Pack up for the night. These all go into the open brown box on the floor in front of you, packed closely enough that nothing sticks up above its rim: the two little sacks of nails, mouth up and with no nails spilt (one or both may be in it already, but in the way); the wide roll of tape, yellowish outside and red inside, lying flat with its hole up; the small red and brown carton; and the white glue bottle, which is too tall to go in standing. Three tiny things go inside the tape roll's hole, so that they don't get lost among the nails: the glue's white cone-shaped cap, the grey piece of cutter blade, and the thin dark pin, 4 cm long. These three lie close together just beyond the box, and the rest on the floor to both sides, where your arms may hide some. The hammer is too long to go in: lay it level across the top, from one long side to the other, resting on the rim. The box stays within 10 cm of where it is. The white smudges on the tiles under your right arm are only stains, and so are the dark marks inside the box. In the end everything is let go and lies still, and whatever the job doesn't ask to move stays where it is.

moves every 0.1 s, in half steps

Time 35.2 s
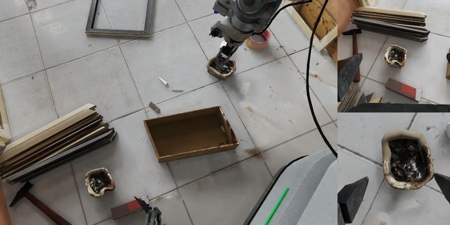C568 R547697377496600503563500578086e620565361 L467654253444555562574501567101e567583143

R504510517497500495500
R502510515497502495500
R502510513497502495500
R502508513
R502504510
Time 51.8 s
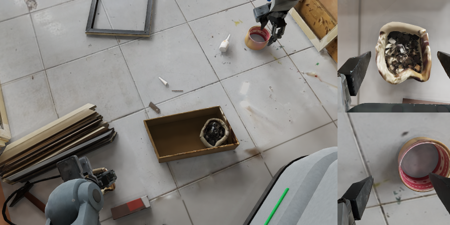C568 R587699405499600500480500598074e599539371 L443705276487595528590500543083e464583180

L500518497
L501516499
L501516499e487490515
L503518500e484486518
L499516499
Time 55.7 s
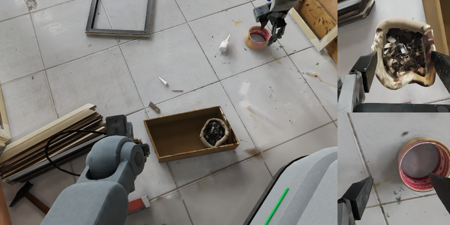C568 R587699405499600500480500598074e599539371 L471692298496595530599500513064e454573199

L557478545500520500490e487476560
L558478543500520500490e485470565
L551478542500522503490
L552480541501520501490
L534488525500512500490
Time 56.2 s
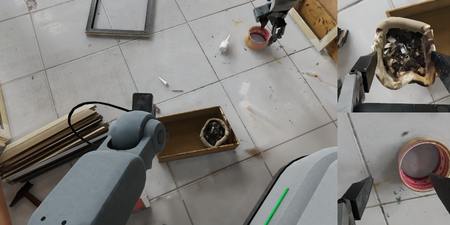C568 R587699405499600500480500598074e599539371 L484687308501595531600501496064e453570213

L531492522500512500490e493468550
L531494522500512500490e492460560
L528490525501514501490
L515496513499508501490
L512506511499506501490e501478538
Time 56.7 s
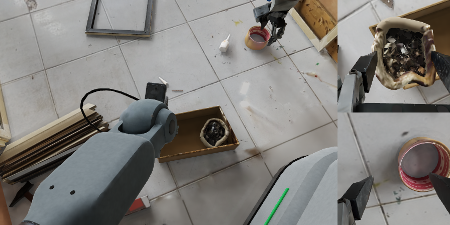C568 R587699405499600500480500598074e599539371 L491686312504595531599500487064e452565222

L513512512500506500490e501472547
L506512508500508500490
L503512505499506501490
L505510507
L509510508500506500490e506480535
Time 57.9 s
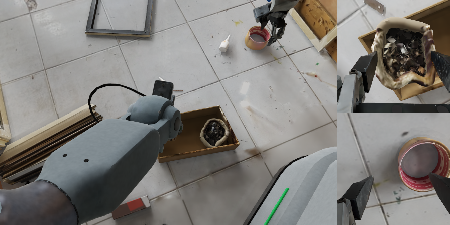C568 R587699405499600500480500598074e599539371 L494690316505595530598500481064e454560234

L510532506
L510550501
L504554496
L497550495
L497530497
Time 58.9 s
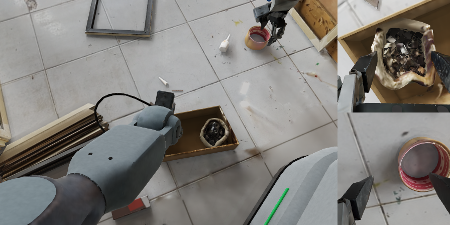C568 R587699405499600500480500598074e599539371 L495705317505595530598500481064e460569238

L499516499
L500518500
L501518499
L501510499
L501504499e502510491
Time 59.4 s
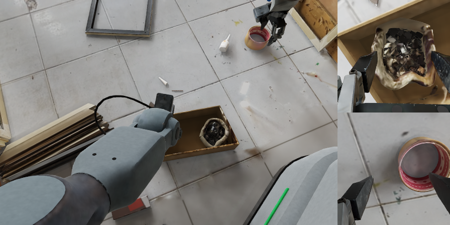C568 R587699405499600500480500598074e599539371 L495708317505595530598500481064e461570238

Le501508493
L504502498
hold
hold
L501502499500500500514
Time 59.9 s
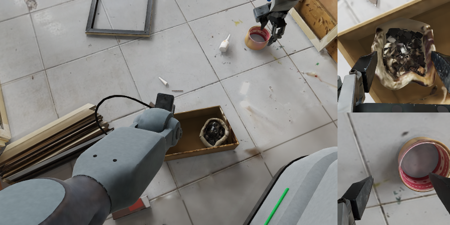C568 R587699405499600500480500598074e599539371 L495708317505595530598501481065e461571238

L500502500500500500505
hold
hold
hold
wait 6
L501484499
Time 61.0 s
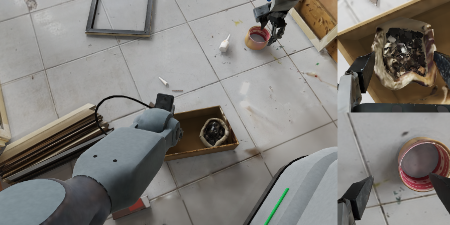C568 R587699405499600500480500598074e599539371 L495708316505595530598500481069e461571237

L500468500
L496446496500510500500
L493432493501518501500
L484442473501524501500
L482456452500528500500
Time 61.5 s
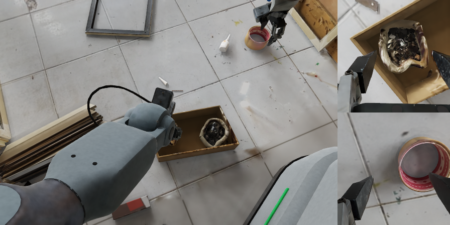C568 R587699405499600500480500598074e599539371 L494696313509595530595501468069e455561234

L472480435499530499500
L469492435500530500500
L468504431499528501500
L469508432499528501500
L468510434499528501500
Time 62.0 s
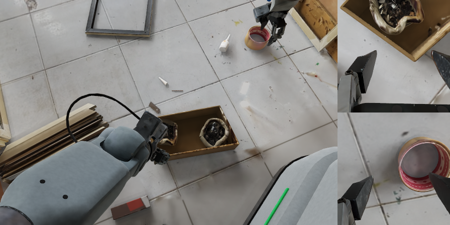C568 R587699405499600500480500598074e599539371 L487696297517595526583500444069e449551228

L465510431499528501500
L465508431499528501500e488484468
L463508433499528501500e488488468
L466510435500526500500
L465510434500526500500
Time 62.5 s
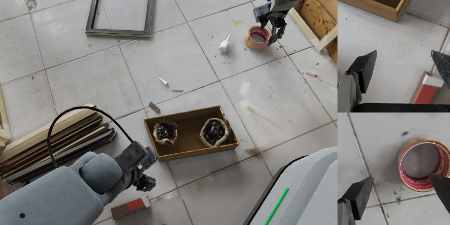C568 R587699405499600500480500598074e599539371 L481698281524595521565500424069e447548223

L462510431499528501500
L461508433499528501500
L472504462499514501500
L474504466499512501500
L479504463500518500500
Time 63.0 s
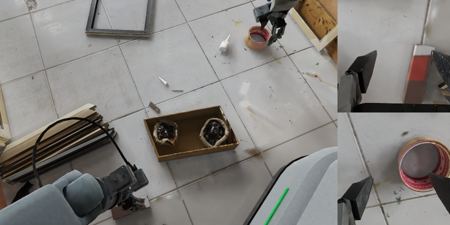C568 R587699405499600500480500598074e599539371 L475700269528595516549500413069e446545220

L473506458499516501500e496498480
L480502474499508501500e496500483
L488502484500506500500
L492502482500510500500
L489504477499508501500
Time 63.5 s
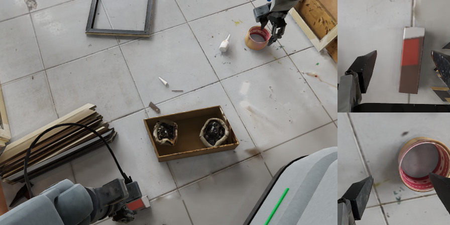C568 R587699405499600500480500598074e599539371 L472701263529595513540500409069e445545218

L489502479500506500500
L488502484500506500500
L486502485499506501500
L489500485499506501500
L491500486501506501500
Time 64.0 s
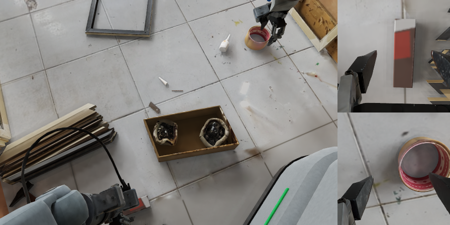C568 R587699405499600500480500598074e599539371 L470701258529595510534500406069e445545218

L491500492
L493500496
L494498500
L496498502
L496498502
hold
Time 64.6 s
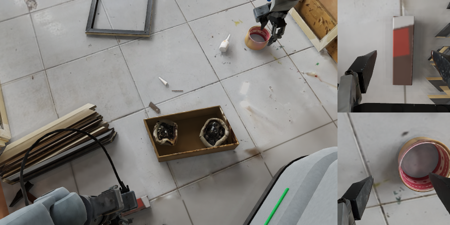C568 R587699405499600500480500598074e599539371 L470701258529595511533500406069e445545218

hold
hold
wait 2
L501516499500500500482
L501530499500502500482
L504536496499502499488
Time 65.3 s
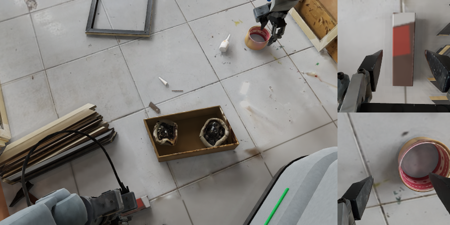C568 R587699405499600500480500598074e599539371 L469705257529595511533500406053e446547218

L503526500
L501520501
L503516503
L504518501
L503518503
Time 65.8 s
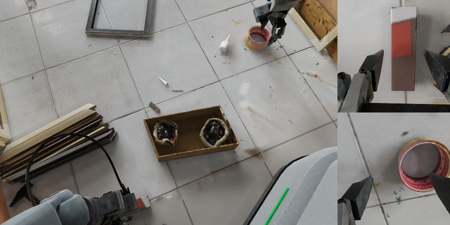C568 R587699405499600500480500598074e599539371 L469709257529595510533500406052e447551220

L504516501
L503516503
L504510504
L504506504
L503502503
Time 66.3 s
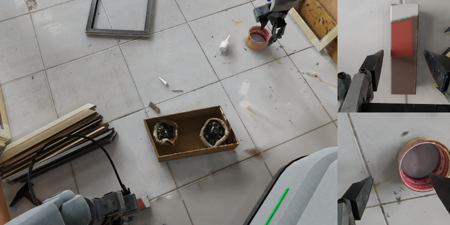C568 R587699405499600500480500598074e599539371 L469711257529595510533500406052e448553220

L504502501
L506502502
L506502502
L504500501
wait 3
L500500500500500500460
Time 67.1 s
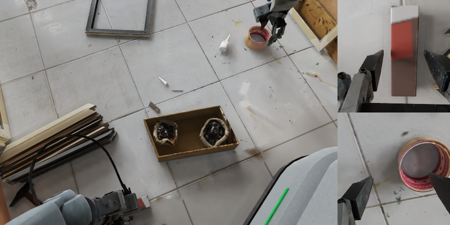C568 R587699405499600500480500598074e599539371 L469712257529595510533500406052e448554220

L500500500500500500460
L500500500500500500460
L500500500500500500468
L500500500500500500469
L500500500500500500469
L501486501
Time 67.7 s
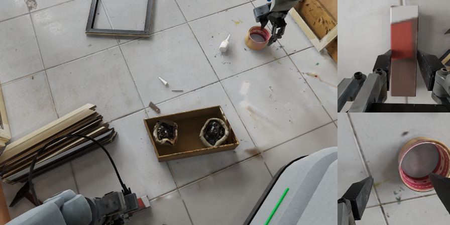C568 R587699405499600500480500598074e599539371 L470711257529595510533500406032e447553221

L501470501499502499490
L506452511496504499490
L511442518494504500490
L527446532494504498490
L536454540494504498490
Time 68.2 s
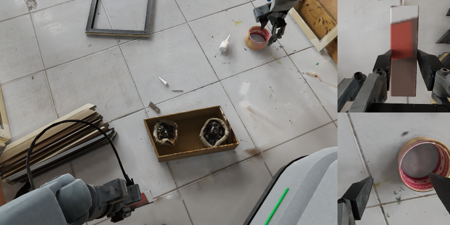C568 R587699405499600500480500598074e599539371 L473700261530595505531495405032e446545223

L541468550494506498490
L544476553494506498490e509500529
L543482554493504499490e510508531
L547486552494504498490
L547486552494504498490
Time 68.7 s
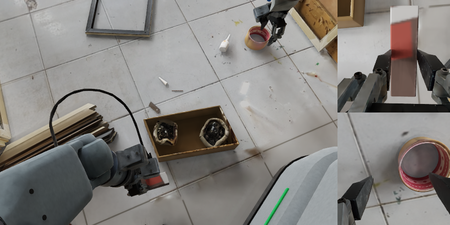C568 R587699405499600500480500598074e599539371 L484695273532595499527490404032e448544231

L541488550493504499490
L541486553493504499490
L541486553494504498490e516524525
L540488551494504498490e514530518
L543488554494502498490
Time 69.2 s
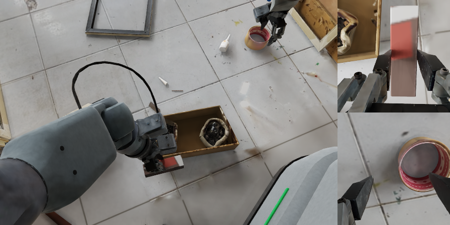C568 R587699405499600500480500598074e599540371 L496691286534594491523482404032e453549240

L543486557494504498490
L540486554494504498490
L520494531e512530505
L519498527497502500490e508538497
L524500527496500499490
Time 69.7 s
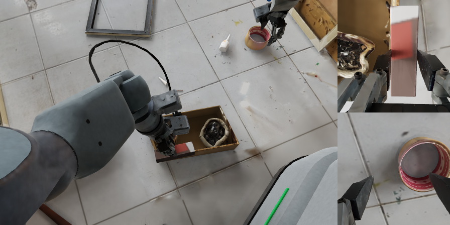C568 R587699405499600500480500598074e599540371 L504689296534593486520478405032e458554246

L529498537
L514500523497500500490
L506508511e511534497
L506514511497502500490e512542492
L513514509
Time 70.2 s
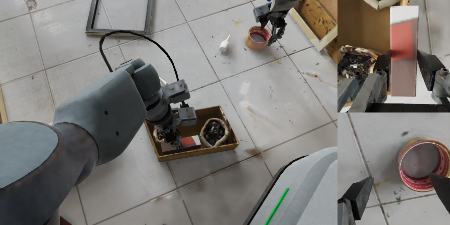C568 R587699405499600500480500598074e599540371 L508690301534592484519476405032e462560249

L508512512
L505510510499500499490
L505512507e514530499
L505512507497500500490e515534495
L506508505
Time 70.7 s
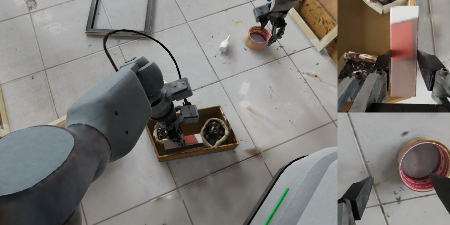C568 R587699405499600500480500598074e599540371 L510693303535592482518475405032e465565249

L502504504
hold
hold
hold
L500516500
L503532500
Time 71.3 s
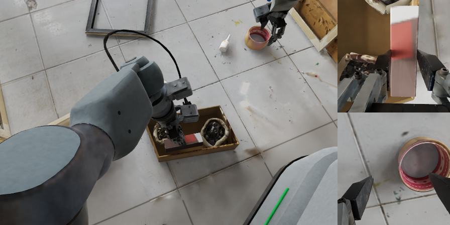C568 R587699405499600500480500598074e599540371 L510695304535592482519475405032e466567250

L501546499
L497548497e527548494
L494542498e525546490
L503520500
L499516501
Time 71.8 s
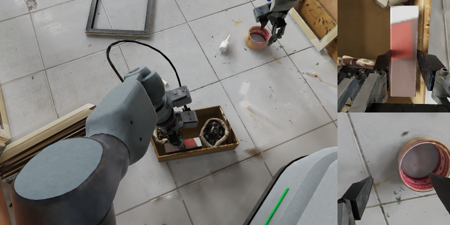C568 R587699405499600500480500598074e599540371 L510704303535592482519474405032e471576249

L499518501
L501520499e517526493
L499518499e514528491
L503514500
L499514499
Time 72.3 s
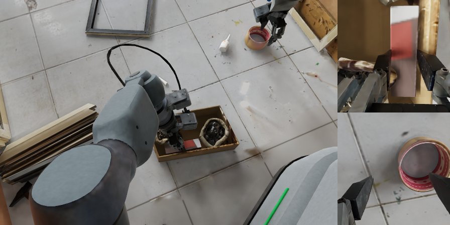C568 R587699405499600500480500598074e599540371 L510708303535592482519474405032e474580248

L500512497
L501510496
L500506497
L499504499e504512493
Le504512493
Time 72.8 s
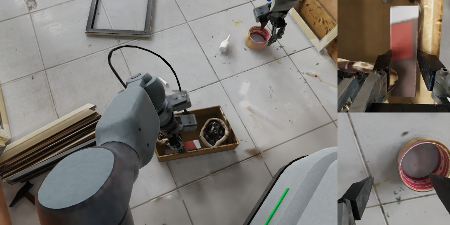C568 R587699405499600500480500598074e599540371 L510709303535592482518475405032e475581248

hold
hold
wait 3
L499500499500500500514
L499500499500500500505
hold
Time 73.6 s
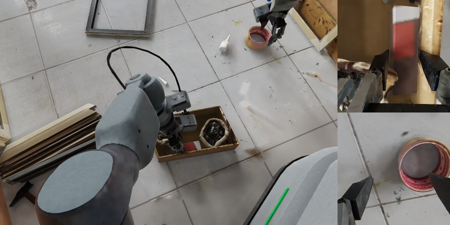C568 R587699405499600500480500598074e599540371 L510709303535592482519475405038e475582247

hold
hold
hold
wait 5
R500508500500500500460 L500484500
R500516500500500500460 L500468500
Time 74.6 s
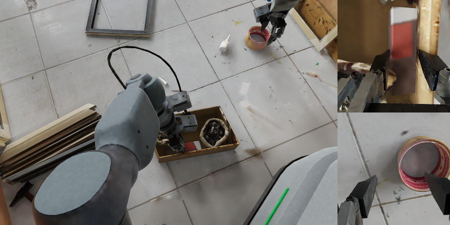C568 R588700405500600500481500598054e599540371 L510708302535592482519474405036e474581246

R499520499500500500462 L494446500
R497520500500500500481 L492432503
R497520500500500500492 L473436497502506504500e463472475
R499520499 L458444493502512510500e466472475
R497520497 L447468488503512511500
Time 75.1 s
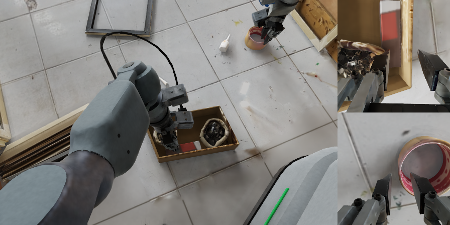C568 R588704405500600500481500598026e597545371 L505696300531593480516474405036e465575241

R499518499 L438484485503514511500
R497516500 L435498480502512513500
R497512500 L445502483501510511500
R496510499 L457502488501508508500
R497506497 L474502493502504504500e495502488
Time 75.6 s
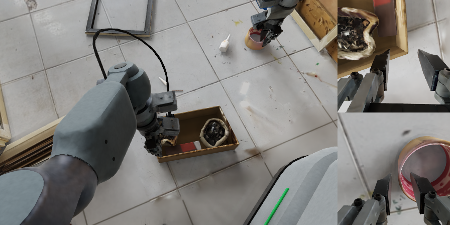C568 R588707405500600500481500598026e595548370 L491694296520596479508477403036e461570239

R497506497 L476502494502504504500e495504485
R497506497 L481502494502504504500
R497506497 L483502495
R496506499 L483500495501502501500
R496506499 L481500497502502504500
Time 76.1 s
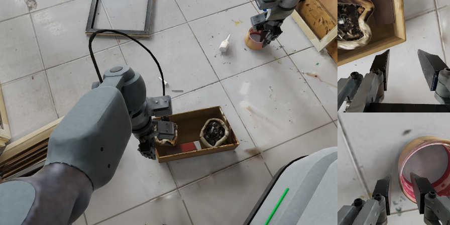C568 R588708405500600500481500598026e595549370 L487695294517596480506478403036e460571237

R496504499 L479500497502504504500
R497504497 L483500498
R497504497 L481500497502502504500
R496504496 L484500500
R496502499 L494500500
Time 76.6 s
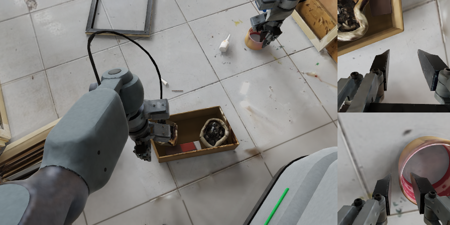C568 R588709405500600500481500598026e595550370 L484695293514597480505479402036e459570236

R496502499 L496500502
L496500502
L496500502
L496500502
L496498502
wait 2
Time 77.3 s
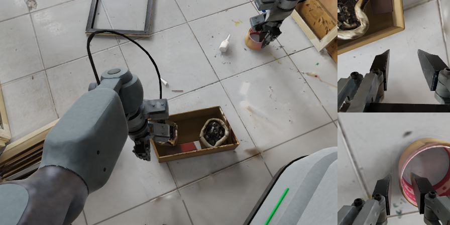C568 R587709405500600500481500598026e595550370 L483695293514597480505479402036e459569236

hold
hold
R500500500500500500474
R500500500500500500474
R500500500500500500484
hold
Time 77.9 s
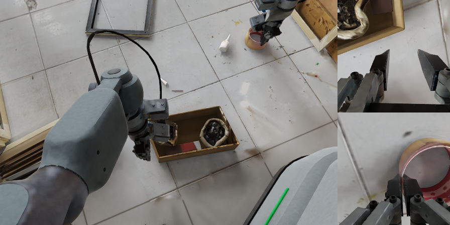C568 R587709405500600500481500598004e595550370 L483695293514597480505479402036e459569235

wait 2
R495486493500496500496 L473504492502506504500
R492472488500494500496 L445506483502512510500
R480466471500484500496 L431508476502512513500
R470468455500476500496 L434506478505512512500
R460474440499472501496 L433506476505514512500
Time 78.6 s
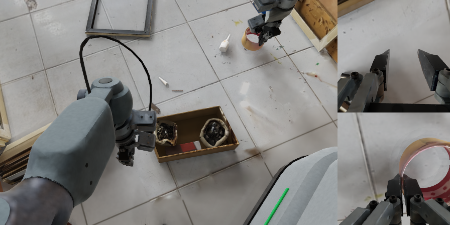C568 R583704401500600501470499595004e594543371 L471697290504598482498482402036e456567233

R459480437499472501496 L435506474503514511500e487498467
R458484436499472499496 L436508475505514510500e488500465
R458484439499472499496e492478501 L441510477505512510500
R455484439500472500496e494480500 L439510475505514510500
R455486439499472501496 L436506478506514511500
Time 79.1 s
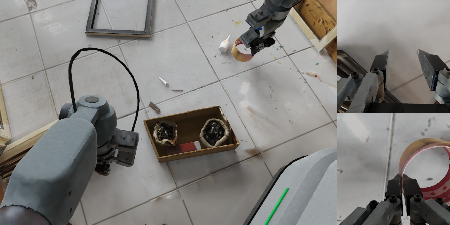C568 R572699385500600501445499583004e590536372 L451699283491599488485487402036e453565224

R454486438499470501496 L432506474506514511500
R457484440500472500496 L436506475506514511500
R461484439500472500496 L435506474506514511500
R458484439499472501496 L436506475505514510500
R461484441499472499496e479488497 L435508474505514510500e494500465
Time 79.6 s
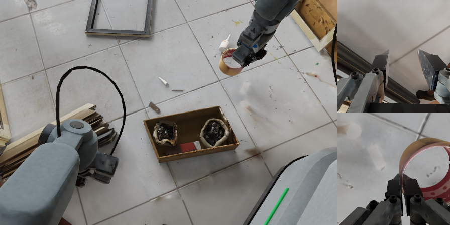C568 R561696371500600500425499566004e582532371 L434700278480598496473491404036e450562217

R460484443500470500496e477490496 L432508477506514511500e495502463
R454484440499472501496 L435510471508512509500
R455484439499472501496 L438510474508514509500
R455484442500470500496 L433510470508514509500
R455482442500470500496 L432510471508512509500
